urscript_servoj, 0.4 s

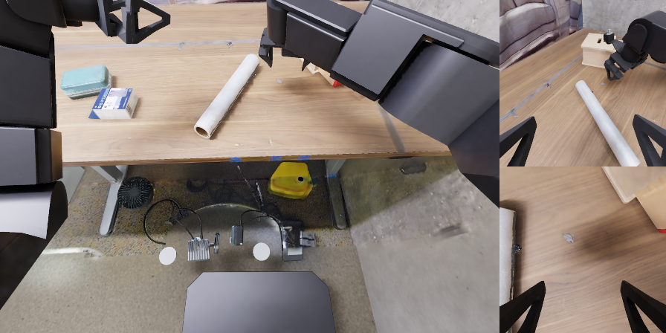R joints -69 3 71 -53 -54 -61 84, 724 -67 93, 22 -13 -97, -26 -96 6, 78. L joints 40 -27 -5 85 61 -39 -66, 664 206 253, 59 -72 -37, -77 -64 0, 99. Torso joints 44. Base. Camera 218 28 454, 50 0 -87, 0 -100 -1
servoj([-1.1980, 0.0493, 1.2329, -0.9169, -0.9340, -1.0638, 1.4575]) # right
rq_move(55) # right
servoj([0.7015, -0.4791, -0.0814, 1.4765, 1.0583, -0.6789, -1.1603]) # left
rq_move(2) # left
set_torso([0.044])
set_base([0.000, 0.000, 0.0000])

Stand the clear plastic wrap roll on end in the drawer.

servoj([-1.1995, 0.0167, 1.2780, -0.8892, -1.0655, -1.1641, 1.3621]) # right
rq_move(51) # right
set_base([0.000, 0.000, 0.0002])
